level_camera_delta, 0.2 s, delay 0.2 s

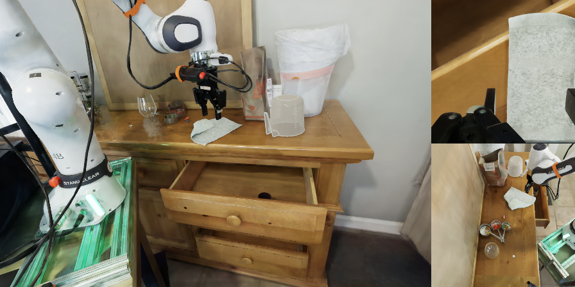R -44 257 714, -1 100 1, -70 -2 71, 64. Camera 349, -5 46 89, 99 11 0

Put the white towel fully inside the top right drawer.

R512500507499502499499
